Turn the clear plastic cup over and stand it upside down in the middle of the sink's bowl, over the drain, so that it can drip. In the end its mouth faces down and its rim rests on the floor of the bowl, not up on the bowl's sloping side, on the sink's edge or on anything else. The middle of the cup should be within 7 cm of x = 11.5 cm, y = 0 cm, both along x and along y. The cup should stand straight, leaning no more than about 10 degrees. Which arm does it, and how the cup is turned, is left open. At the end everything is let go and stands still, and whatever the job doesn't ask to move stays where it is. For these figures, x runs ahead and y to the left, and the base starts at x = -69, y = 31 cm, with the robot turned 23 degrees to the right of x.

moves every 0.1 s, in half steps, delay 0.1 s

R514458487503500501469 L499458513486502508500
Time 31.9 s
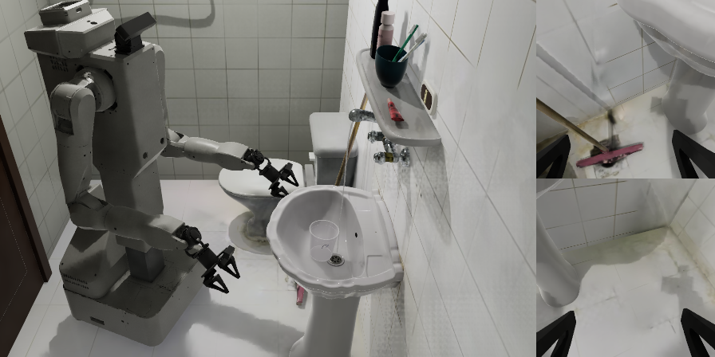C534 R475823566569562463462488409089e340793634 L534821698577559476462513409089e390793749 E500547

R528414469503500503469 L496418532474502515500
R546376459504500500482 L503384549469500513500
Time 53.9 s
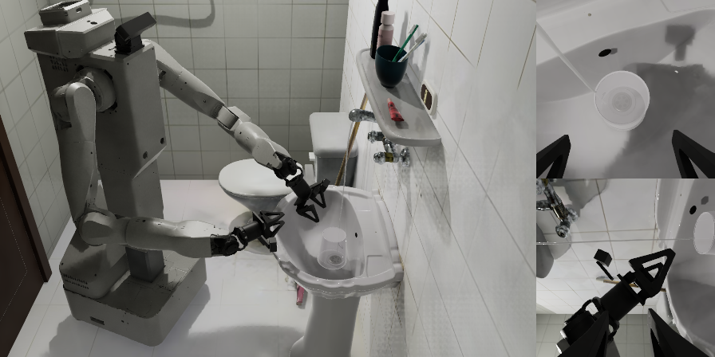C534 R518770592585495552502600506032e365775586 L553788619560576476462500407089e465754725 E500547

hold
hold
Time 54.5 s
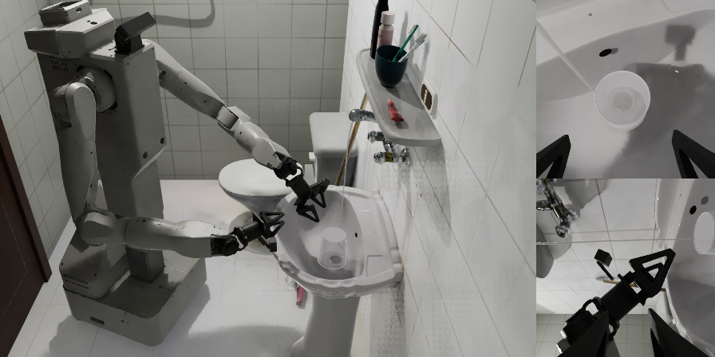C534 R518770592585495552502600506032e365775586 L553788619560576476462501407089e465754725 E500547

done
